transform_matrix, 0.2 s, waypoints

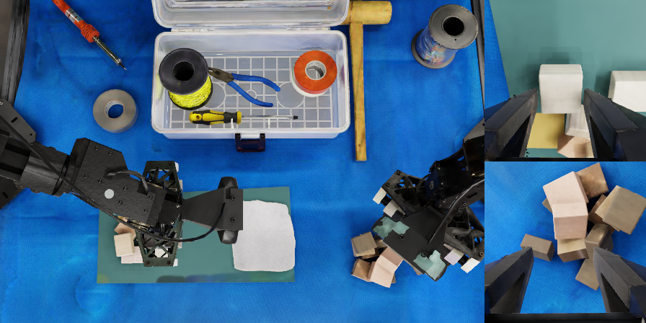R -138 -237 90, -42 12 -90, 65 73 -21, 43. L -99 132 36, 0 4 -100, -100 -3 0, 29. Camera -159 6 785, 20 1 -98, 1 -100 -1
right matrix: -0.630 0.651 -0.423 -0.138 0.675 0.729 0.117 -0.237 0.385 -0.211 -0.899 0.090; gripper: 0.043
left matrix: 0.032 -0.999 -0.001 -0.099 -0.999 -0.032 0.038 0.132 -0.038 0.000 -0.999 0.036; gripper: 0.029

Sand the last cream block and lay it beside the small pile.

right matrix: -0.629 0.651 -0.424 -0.138 0.675 0.729 0.118 -0.237 0.385 -0.212 -0.898 0.090
left matrix: 0.035 -0.999 -0.001 -0.099 -0.999 -0.035 0.030 0.132 -0.030 0.000 -1.000 0.031; gripper: 0.000
